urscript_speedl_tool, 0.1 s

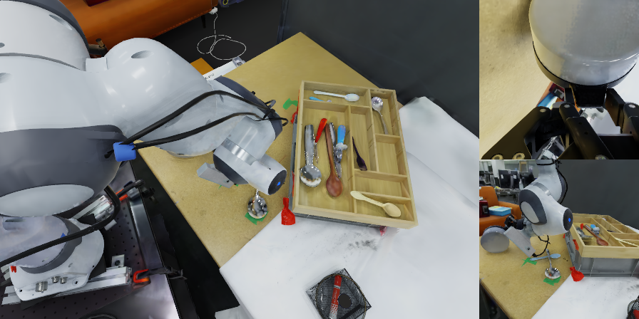R -123 688 472, -62 38 69, -58 -81 -7, 39. Camera 791, 0 88 47, 100 0 0

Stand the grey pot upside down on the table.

speedl(in_tool([-0.064, 0.030, -0.017, 0.17, 0.29, 0.61]), a=5)
rq_move(254)
